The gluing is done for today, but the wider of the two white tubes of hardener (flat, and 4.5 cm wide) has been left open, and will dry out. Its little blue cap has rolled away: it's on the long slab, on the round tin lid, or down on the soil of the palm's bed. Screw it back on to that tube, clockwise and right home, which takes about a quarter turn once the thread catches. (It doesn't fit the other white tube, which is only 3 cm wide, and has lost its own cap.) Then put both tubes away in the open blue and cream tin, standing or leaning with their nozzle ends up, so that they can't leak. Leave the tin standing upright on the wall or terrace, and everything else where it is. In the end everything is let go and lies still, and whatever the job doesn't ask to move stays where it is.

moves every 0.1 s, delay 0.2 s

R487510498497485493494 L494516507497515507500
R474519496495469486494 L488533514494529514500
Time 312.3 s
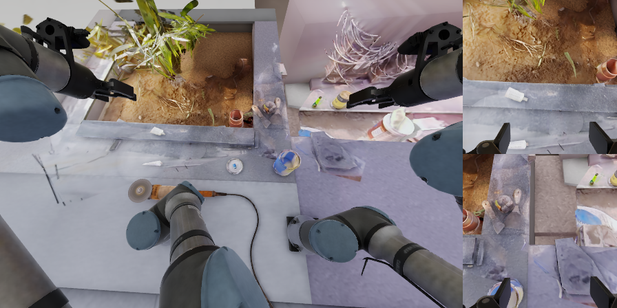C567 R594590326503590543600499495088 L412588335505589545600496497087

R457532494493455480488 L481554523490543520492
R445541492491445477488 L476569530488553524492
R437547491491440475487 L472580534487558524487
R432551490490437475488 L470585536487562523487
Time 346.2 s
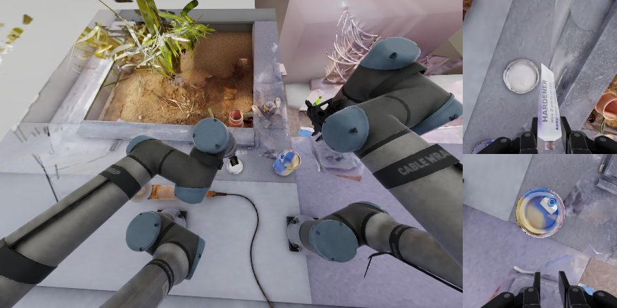C567 R578628320503600498466503594024 L502641314517593533460476588028

L613480496505495475490
L613482496504495475490
L614488496504495475490
L614494496503496475490
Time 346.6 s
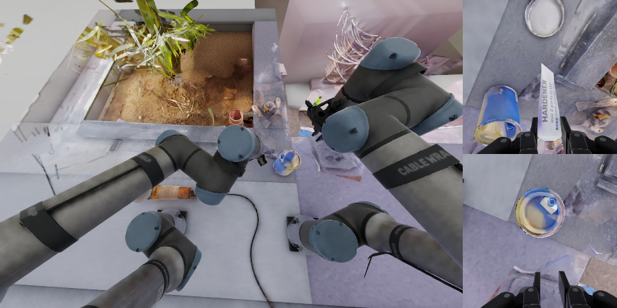C567 R578628320503600498466503594024 L529635313534586538451482585028

L607499497503496474490
L600503497502496474490
L573504497502497480490
L548503497501498487490
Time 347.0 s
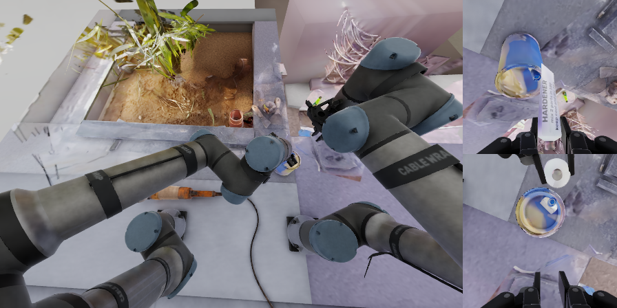C567 R578628320503600498466503594024 L555634312549576542445491583028

L527502498501499493490
L513501499500500496490
L506501500
L503501500
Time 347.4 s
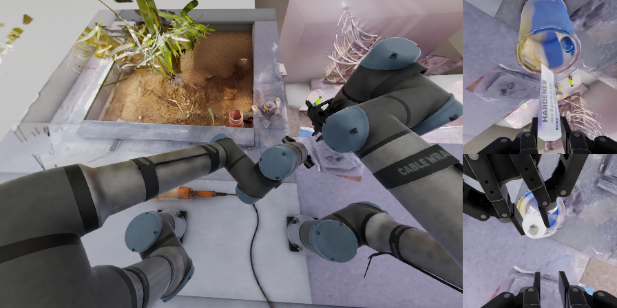C567 R578628320503600498466503594024 L567634311556571543442497582028

hold
hold
hold
hold
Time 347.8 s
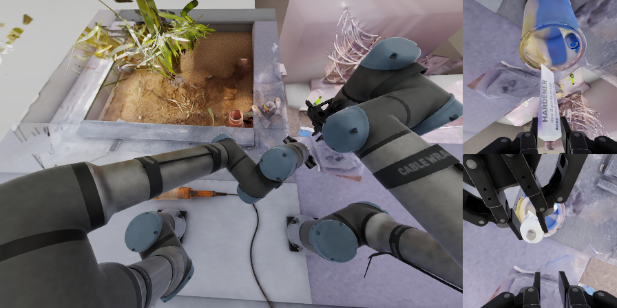C567 R578628320503600498466503594024 L567634311558570543443497582028

hold
L499509501498499501490
L499518502497498501490
L499532502497499500490
L500542501
L500552501
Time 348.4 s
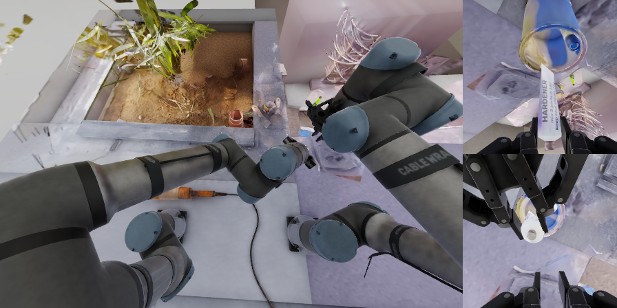C567 R578628320503600498466503594024 L567637311557571542442498582028

L500559500
L500554500
L500548500
L500536500
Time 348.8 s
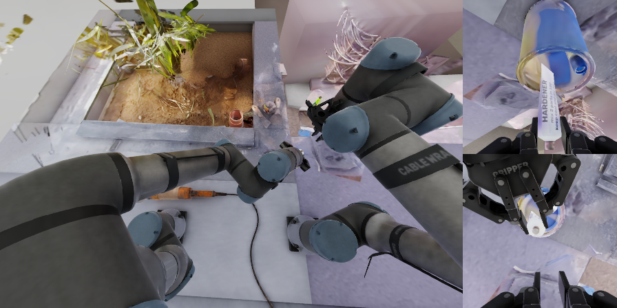C567 R578628320503600498466503594024 L568650311557571541442499582028

L500527500
L500519500
L500513500
L500509500
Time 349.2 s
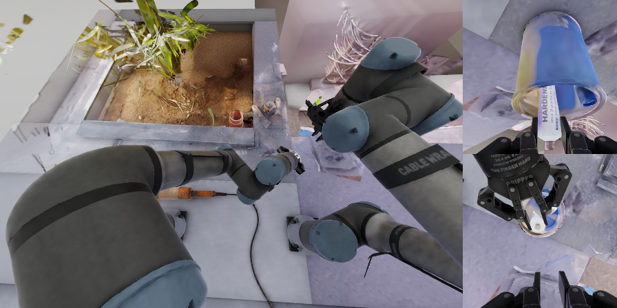C567 R578628320503600498466503594024 L568658312557571541442500582028

L500505500
L500503500500499500514
L500501500500499500506
L500501500500499500506
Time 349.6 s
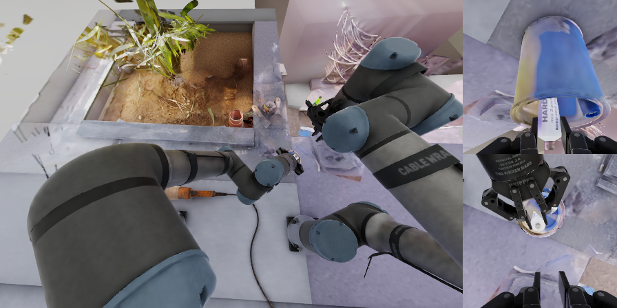C567 R578628320503600498466503594024 L568660312557571541442500581028

L500500499500500500506
L500500499500500500506
hold
hold
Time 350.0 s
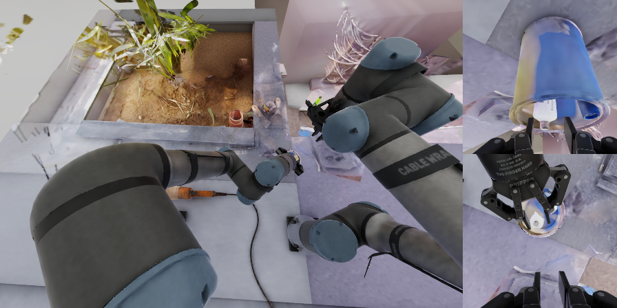C567 R578628320503600498466503594024 L567660312557571542441500581034

hold
L498494498
L495488496
L492479494
L489472491
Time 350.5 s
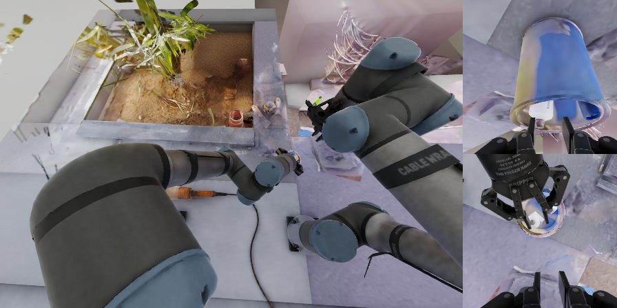C567 R578628320503600498466503594024 L567660311557571541441500581034

L487462490500500500510
L485455489500500500510
L484445488500500500523
L482437487500500500523
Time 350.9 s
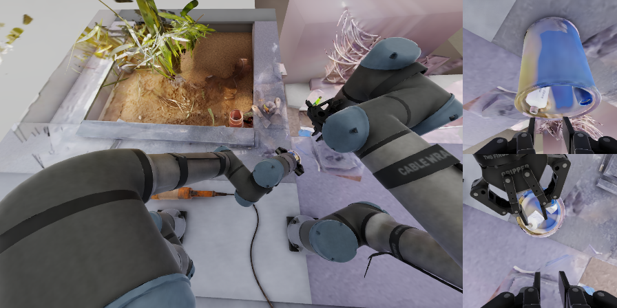C567 R578628320503600498466503594024 L565653309557571541441500581034

L484440489500500500526
L485444490500500500521
L490459494500500500514
L493473496500500500508
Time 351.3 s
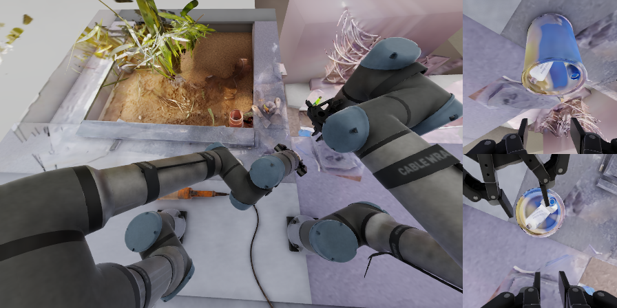C567 R578628320503600498466503594024 L561641306557571541442500581054

L496484498
L498491500
L499495501
L500497501
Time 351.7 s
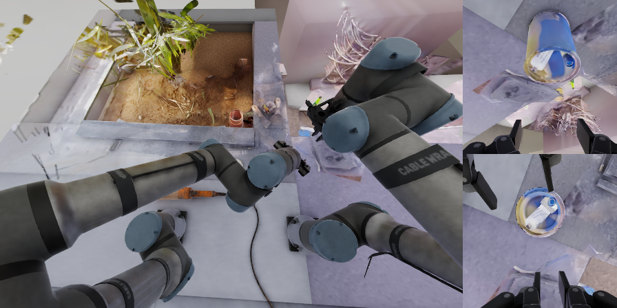C567 R578628320503600498466503594024 L559633305557571541442500581065

L500498501
hold
hold
hold
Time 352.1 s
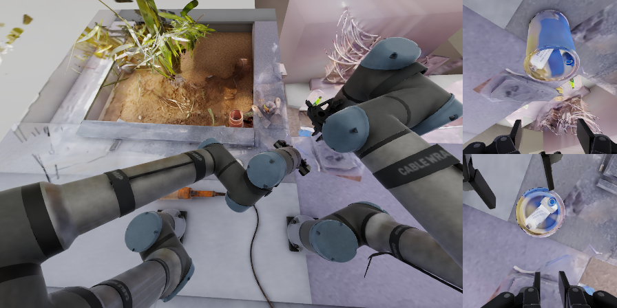C567 R578628320503600498466503594024 L559632305557571541442500581065

hold
hold
hold
hold
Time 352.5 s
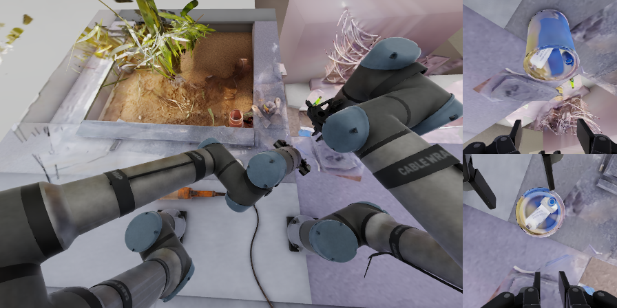C567 R578628320503600498466503594024 L559632305557571541442500581065

hold
hold
hold
hold
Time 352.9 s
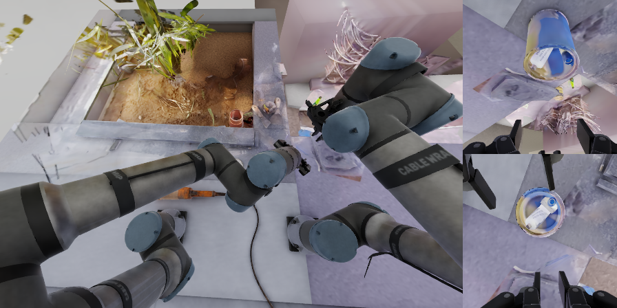C567 R578628320503600498466503594024 L559632305557571541442500581065

hold
hold
hold
hold
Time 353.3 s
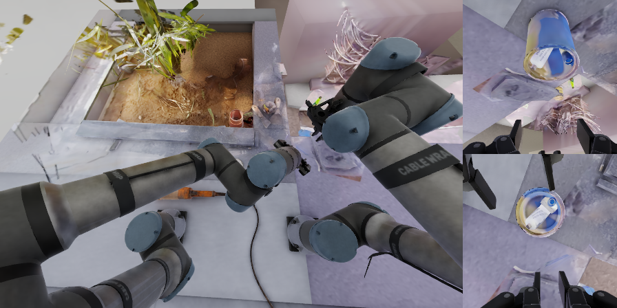C567 R578628320503600498466503594024 L559632305557571541442500581065

done
